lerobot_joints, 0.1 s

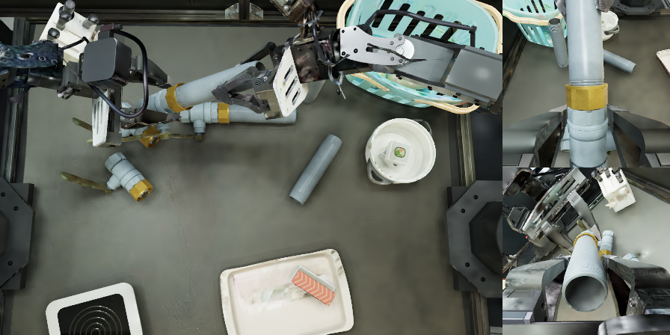R joints -32 3 18 64 27 -35, 200 21 241, 5 87 -49, 73 -37 -58, 33. L joints 44 -10 40 -73 38 100, 197 101 177, 1 -83 -56, -100 -1 0, 36. Camera 15 -5 734, 15 -2 -99, 1 -100 2
{"right_j1.pos": -31.8, "right_j2.pos": 2.5, "right_j3.pos": 17.7, "right_j4.pos": 63.6, "right_j5.pos": 26.9, "right_j6.pos": -35.3, "right_grip.pos": 51, "left_j1.pos": 44.2, "left_j2.pos": -9.6, "left_j3.pos": 39.8, "left_j4.pos": -72.7, "left_j5.pos": 38.1, "left_j6.pos": 100.0, "left_grip.pos": 56}

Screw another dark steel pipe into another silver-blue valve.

{"right_j1.pos": -31.0, "right_j2.pos": 2.4, "right_j3.pos": 19.0, "right_j4.pos": 62.1, "right_j5.pos": 26.5, "right_j6.pos": -4.3, "right_grip.pos": 0, "left_j1.pos": 44.1, "left_j2.pos": -10.0, "left_j3.pos": 40.3, "left_j4.pos": -73.2, "left_j5.pos": 38.6, "left_j6.pos": 100.4, "left_grip.pos": 0}
